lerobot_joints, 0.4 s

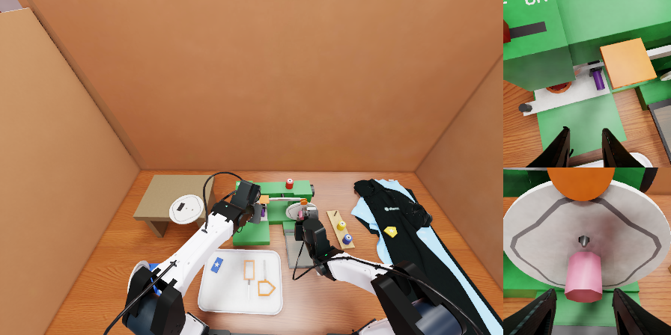R joints 28 91 33 28 21 12, 389 -122 122, 89 5 -45, 5 -100 0, 43. L joints -26 89 73 -38 -7 -10, 377 89 213, 59 -15 -79, -24 -97 1, 25. Camera -41 52 863, 70 5 -71, 3 -100 -3
{"right_j1.pos": 27.6, "right_j2.pos": 90.9, "right_j3.pos": 33.0, "right_j4.pos": 27.9, "right_j5.pos": 20.7, "right_j6.pos": 11.7, "right_grip.pos": 48, "left_j1.pos": -26.2, "left_j2.pos": 88.8, "left_j3.pos": 73.0, "left_j4.pos": -37.6, "left_j5.pos": -7.3, "left_j6.pos": -10.0, "left_grip.pos": 28}

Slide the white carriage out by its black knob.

{"right_j1.pos": 31.7, "right_j2.pos": 80.8, "right_j3.pos": 25.0, "right_j4.pos": 21.9, "right_j5.pos": 24.3, "right_j6.pos": 15.0, "right_grip.pos": 48, "left_j1.pos": -21.7, "left_j2.pos": 81.7, "left_j3.pos": 59.4, "left_j4.pos": -30.6, "left_j5.pos": -8.8, "left_j6.pos": -13.1, "left_grip.pos": 42}
